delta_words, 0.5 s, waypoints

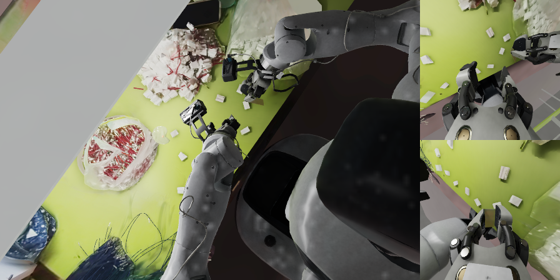R 114 1138 214, -37 81 -45, 6 51 86, 22. L 42 1076 120, 10 89 44, 74 -36 56, 49. Camera 1210, 0 100 7, 100 0 0

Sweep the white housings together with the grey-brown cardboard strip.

R left 30 up 7 near 18 tipnear 13 cw 17 tipleft 1 close 13 L right 10 down 12 away 8 tipaway 6 ccw 5 tipright 5 close 27
